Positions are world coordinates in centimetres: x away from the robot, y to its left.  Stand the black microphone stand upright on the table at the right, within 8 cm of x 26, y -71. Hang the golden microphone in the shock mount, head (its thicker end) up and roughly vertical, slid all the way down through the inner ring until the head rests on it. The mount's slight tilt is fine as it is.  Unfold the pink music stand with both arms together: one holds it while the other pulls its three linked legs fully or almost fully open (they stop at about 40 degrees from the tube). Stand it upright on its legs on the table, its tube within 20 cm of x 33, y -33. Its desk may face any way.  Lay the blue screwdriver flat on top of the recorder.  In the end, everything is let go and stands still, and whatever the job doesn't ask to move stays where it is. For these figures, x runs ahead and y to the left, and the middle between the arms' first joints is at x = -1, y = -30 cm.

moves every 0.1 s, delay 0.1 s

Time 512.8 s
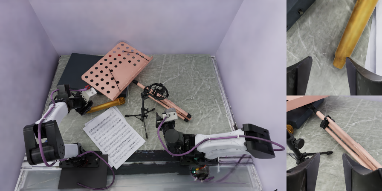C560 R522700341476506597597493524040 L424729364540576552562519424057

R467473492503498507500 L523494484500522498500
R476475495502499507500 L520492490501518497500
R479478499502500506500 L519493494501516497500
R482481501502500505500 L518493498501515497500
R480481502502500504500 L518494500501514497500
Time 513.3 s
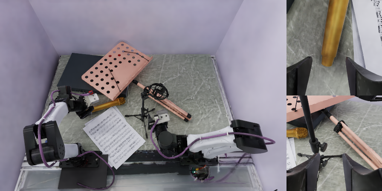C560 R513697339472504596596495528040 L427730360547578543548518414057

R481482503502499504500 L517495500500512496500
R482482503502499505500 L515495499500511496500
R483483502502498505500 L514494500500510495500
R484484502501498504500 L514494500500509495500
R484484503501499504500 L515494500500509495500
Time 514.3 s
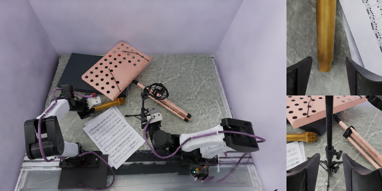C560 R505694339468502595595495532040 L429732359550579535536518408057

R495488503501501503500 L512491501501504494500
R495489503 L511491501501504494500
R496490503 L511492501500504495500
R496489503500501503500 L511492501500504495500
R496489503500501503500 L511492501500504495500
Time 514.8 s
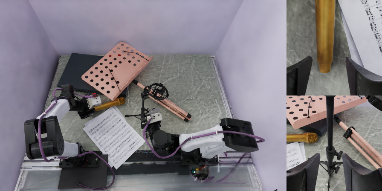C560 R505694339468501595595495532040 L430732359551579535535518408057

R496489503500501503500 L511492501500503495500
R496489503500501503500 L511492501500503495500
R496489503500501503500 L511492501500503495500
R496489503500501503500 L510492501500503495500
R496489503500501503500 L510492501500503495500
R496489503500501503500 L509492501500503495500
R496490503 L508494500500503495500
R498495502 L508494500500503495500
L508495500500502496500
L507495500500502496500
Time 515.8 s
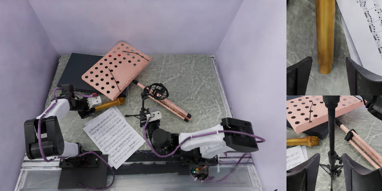C560 R504691340469500595595498531040 L431731359552578535534518408057

L507495500500502496500
L507495500500502496500
L507495500500502496500
L507495500500502496500
L507495500500502496500
L506495500500502497500
L505496500
L503498500
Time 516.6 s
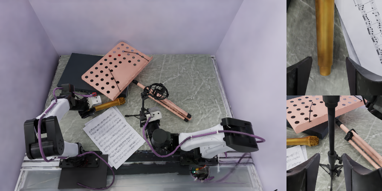C560 R504691340469501595595498531040 L432730360554577534534517408057

L502499499
hold
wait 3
R498501509501501500500 L505503507
R495502517501503500500 L510508513500501499500
R492502524501503500500 L513513517
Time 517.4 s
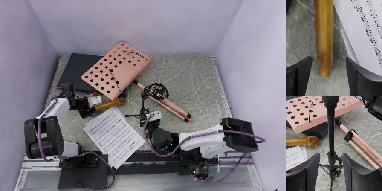C560 R504692342471501596596498529040 L434731360555577532532516407057

R490500525501502500500 L513516520
R490498520 L513516520502498500500
R491496516 L512517520503497500500
R493497508 L509516517503496501500
R495498504 L505515514502495501500
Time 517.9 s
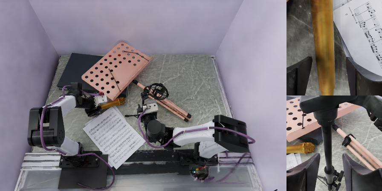C560 R501693350474501597597497526040 L440737365558576530528515405057

R496498500 L501512509502495502500
R497498500 L497510504500495502500
R498498500501500501460 L495509500500495503460
R499498500501500501460 L494509498499496503460
R499498500501500501474 L493510497498496503460
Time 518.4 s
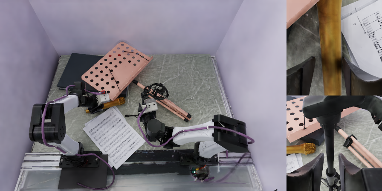C560 R501693350473501596596498527009 L442737368559574532529517406031

R499498500501500500491 L494510496498496503471
R499499500501500500491 L494510496498496503471
R500499500501500500491 L494510496498496503471
R499491500 L494510496498496503490
R499483500 L494510496498496503490
R501469501501503500491 L493503493498496505490
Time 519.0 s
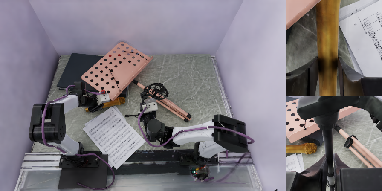C560 R500692351473501596596498527009 L442737368559574533530518406030

R505457501501507500491 L492496488497497507490
R515448504501511502491 L490494481496497508490
R525445507502515503491 L489492475496498507490
R534450509501518502491 L490492472496498505490
R542459512501519501491 L492492468497499503490
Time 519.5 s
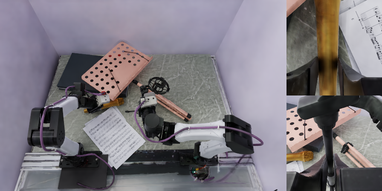C560 R502678352481501598598497519009 L440736364553578533532518407030

R547465515501520501491 L492493467
R550468515501519501491 L491493465
R537475510501514501491 L493494474
R537477510501514502491 L493492476
R539481511501514502491 L494488476
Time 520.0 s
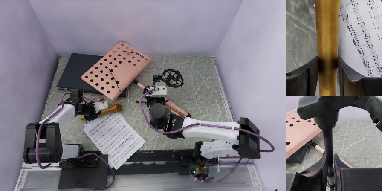C560 R516670358499501600600496501009 L438734353551580532532516407030

R546482515501516502491 L493486471
R538482511502513503491 L494488477
R538483509502512504491 L500482482500503497490
R539485510503512504491 L506477485500504494490
R546487513502515503491 L511468487501504492490
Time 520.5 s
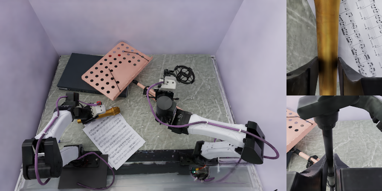C560 R529667364514502599599494486009 L436731346550581531533516407030

R536489509502512503491 L511468494503504492490
R534493507502511502491 L521463504505505489490
R534495507502511502491 L530463510504506487490
R543496510502513502491 L539460513505506484490
R536497508502511501491 L535463512504505485490
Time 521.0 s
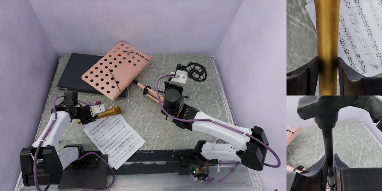C560 R544665370531501595595497469009 L442723346557576531530516406030

R535500506501510501491 L536464514504504485490
R534504506500510500491 L538463518504503485490
R541506509500512499491 L545459522506504484490
R534505506500510500491 L538462521506503485490
R533506505501509500491 L538462521506503485490
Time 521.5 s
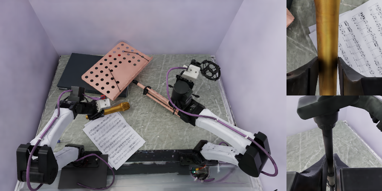C560 R559664374547501588588497453009 L454716349566569529528513405030

R533506505501509500491 L539460522506503485490
R540507506501511500491 L545457524507504484490
R532505505502509501491 L539460521507504485490
R531505505503509501491 L539459522508503485490
R531506505503509501491 L540458523508504484490
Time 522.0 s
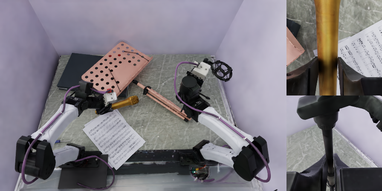C560 R573666377559502581581495441009 L465710354574561529528511405030

R538508507503512501491 L546455524508505484490
R531508506502510501491 L539458522508504485490
R529511506502509501491 L540456522509504485490
R529514506503509501491 L541455522509504484490
R535516507504511501491 L547453523509505483490
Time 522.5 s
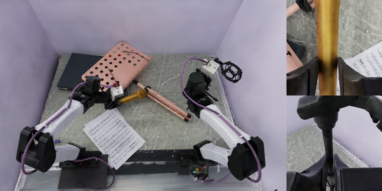C560 R587669379570502571571495430009 L477704359580553528527510404030

R528514505504509501491 L539456521509505484490
R526516506504509501491 L539455521509505484490
R525517506505509501491 L541453521510505483490
R530522506506512500491 L547450523511506482490
R524520504505510500491 L540453519510505484490
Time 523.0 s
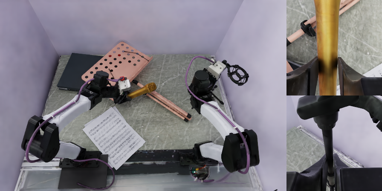C560 R599677382580503559559493420009 L491699366587542526525509404030

R513510501506506500491 L539452519511505483490
R504497499507502500491 L541450520511505482490
R501492497507501501491 L547448521512506480490
R501494496505501500491 L540453517511506483490
R501496496504501500491 L539451517511505482490
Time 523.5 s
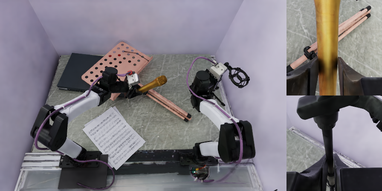C560 R602681383583503556556494418009 L505694371592530524523509403030

R502496496504501500491 L539448517512505481490
R502496496504501500491 L545445520513505479490
R501496496504501500491 L538450515512505482490
R501496496504501500491 L537450515512505481490
R501496496504501500491 L538447515512505480490
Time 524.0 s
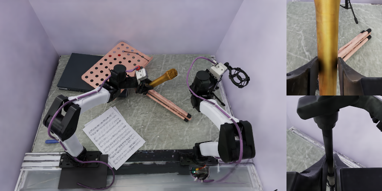C560 R603681383583503556556494418009 L517689377596516522521509403030

R501496496504501500491 L543444517513505478490
R501496496504501500491 L536450513512504481490
R501496496504501500491 L535450511512504480490
R501497496503501500491 L535448511513503478490
R501496496 L537445514513503477490
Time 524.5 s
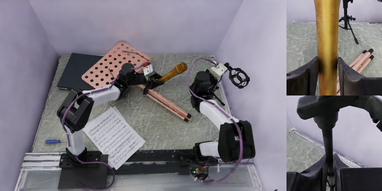C560 R603681383583502556556496417009 L532683382598499518518511402030

R501496497 L531450511512502480490
R501497497 L525453510511501481490
R501497497 L519453509511500482490
R501497497 L517453509510500483490
R501498497 L514458508509499484490
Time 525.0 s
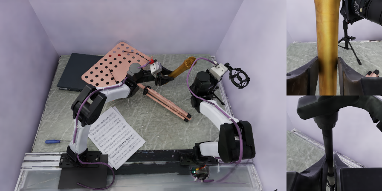C560 R603680383583501556556497417009 L543678385598484512515514402030

R501498497 L511461506508499486490
R501498497 L509463506508498487490
R501498497 L507464506508498488490
R501498497 L507464506507498488490
R501498497 L507465506507498489490
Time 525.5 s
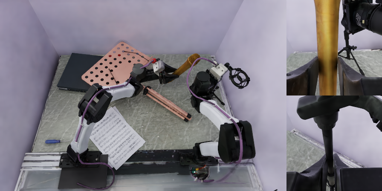C560 R603680383583501556556497417009 L548675386597476510514515402030

R501498497 L506467506507498489490
R500498498 L503469505506498491490
L500470504506497492490
L498471504505497492490
L498470503506497492490
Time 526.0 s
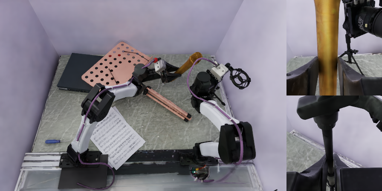C560 R603680382583501555555498417009 L550674387596474510514516402030

L498471503506497493490
L498472503506497493490
L498472504505497493490
L498472503505497493490
L498472503505497493490
L498472504506497493490
L498472503506497493490
L498472503506497493490
L498472503506497493490
L498472503506497493490
L498473504506497493490
L498475503505497494490
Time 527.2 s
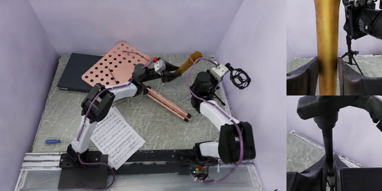C560 R603680382583501555555498417009 L550672387595471510516517403030

L498481502504498496490
L499488501502499497490
L499489501502499498490
L499490501
L499490501
L499490501
L499490501
L499490501
L499491501
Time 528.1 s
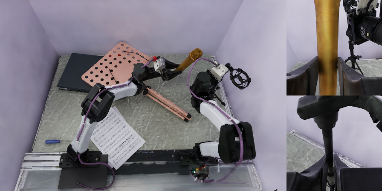C560 R603680382583501555555498417009 L549669388594468511517519403030

L499492500
L499495500
L499496500
L499496499
R502515500500501501491 L499496499
R503530500501502503491 L499496499
R502536500501502503491 L499496499
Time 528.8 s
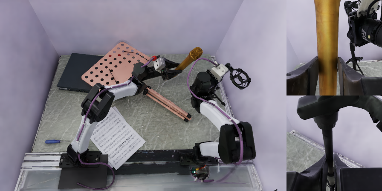C560 R603681382583501555555498417009 L549668388594468511518519403030

R502536501501502503491 L499496499
R502524501503502502491 L499496499
R502514501506502502491 L499496499
R502510500506501502491 L499497499
R502509500505502502491 L499497499
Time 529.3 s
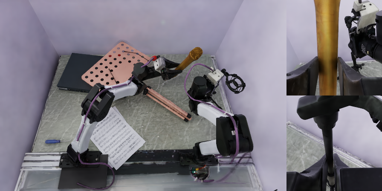C560 R603691382583503555555496417009 L549668388594468511518519403030

R502508499504501502491 L499497499
R502507500503501501491 L499497499
R502506499502501501539 L499497499
R502506499502501501539 L499497499
R502506499501501501534 L499497499
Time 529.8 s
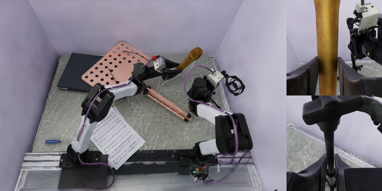C560 R603691383584501555555500416045 L549668388594467511518519403030

R502508499 L499498499
R503510498 L500498499
R503510498 L500498499
R503510498 L500498499
R490509490 L499498499
R477508482 L499498500
R479508482 L499498500
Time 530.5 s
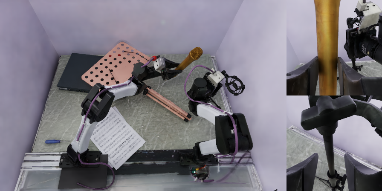C560 R601690382584501555555502416047 L549668388594467511518519403030

R475506480497497501500 L499498500
R476505480496494502500 L499498499
R469496483495487502500 L499498499
R463485489495482503500 L499498500
R463476494494479503510 L500498499
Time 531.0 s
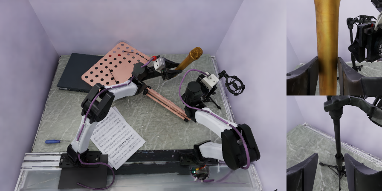C560 R588684376576501565564508424047 L549668388594467511518519403030

R460467501493476503510 L499498500
R459460500493474504513 L499498500
R459460496492473504507 L500498499
R462462489492473504510 L500498499
R464464483492473504506 L499498500
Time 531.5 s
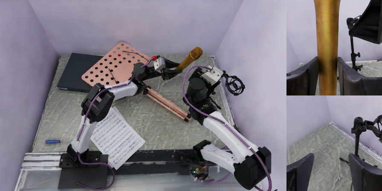C560 R575661374554503584582517446063 L549668388594467511518519403030

R466465481493473504508 L499498500
R467464481494473504505 L499498499
R467463488495473504500 L499498499
R465461495495473504500 L500498499
R467468506496473505500 L500498499
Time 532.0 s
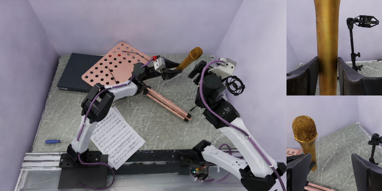C560 R566638366527502596593527474071 L549668388594467511518519403030

R468478517496473505500 L499498500
R474499518494480502500 L499498500
R478510514494485501500 L499498500
R480512507494489501500 L499498499
R487508504496493501500 L500498499
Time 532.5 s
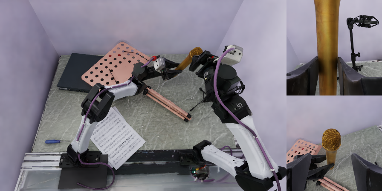C560 R559631369506503600595530493071 L549668388594467511518519403030

R492507504496496501500 L500498500
R494506504497498501500 L499498500
R495506504497498501500 L500498499
R496505504497499501500 L499498500
R496505504497499501500 L500498500
R496505504497499501500 L499498500
R496505504497499501500 L500498499
R496505504497499501500 L499498500
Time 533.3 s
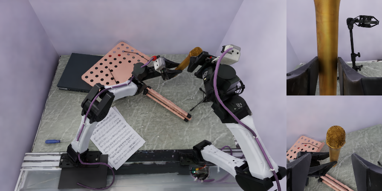C560 R558632369504505600595530495071 L549668388594467511518519403030

R497504504 L499498500
R498503503 L500498499
L500498500
L500498499
R501498500 L500498499
